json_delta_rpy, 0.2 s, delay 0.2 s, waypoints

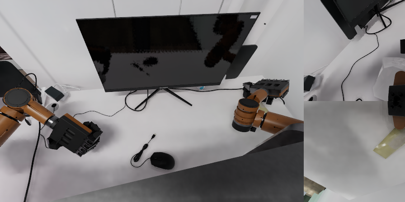R 439 -736 16, -32 -11 -94, 10 98 -15, 29, tips -94 -78 144, -93 -108 144, -65 -122 144, -37 -90 43, -19 -109 34. L 423 206 50, 66 -25 -71, -34 -94 2, 14, tips -94 81 142, -87 102 141, -56 107 136, -37 91 42, -19 109 35. Base. Head -12 55. Camera 96 -13 705, 57 -12 -82, -21 -98 0

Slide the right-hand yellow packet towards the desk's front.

{"right": {"position": {"x": -76.1, "y": 17.9, "z": 0.3}, "rotation": {"roll": 0.0, "pitch": 0.2, "yaw": -0.6}, "thumb": {"thumb_x": 0.6, "thumb_y": 0.4, "thumb_z": 0.4}, "index": {"index_x": -0.8, "index_y": -0.9, "index_z": 0.0}, "middle": {"middle_x": -0.3, "middle_y": -0.4, "middle_z": 0.1}, "ring": {"ring_x": -0.6, "ring_y": -0.4, "ring_z": -1.0}, "little": {"little_x": -0.2, "little_y": -0.2, "little_z": -0.3}}, "left": {"rotation": {"roll": -0.1, "pitch": -0.1, "yaw": 0.0}, "thumb": {"thumb_x": -0.4, "thumb_y": -0.7, "thumb_z": 0.9}, "index": {"index_x": -0.8, "index_y": 1.3, "index_z": 0.6}, "middle": {"middle_x": -0.4, "middle_y": 0.6, "middle_z": 0.3}, "ring": {"ring_x": -0.2, "ring_y": 0.2, "ring_z": -0.2}, "little": {"little_x": -0.2, "little_y": 0.2, "little_z": -0.3}}, "head": {"pan": 0.4, "tilt": -0.8}}
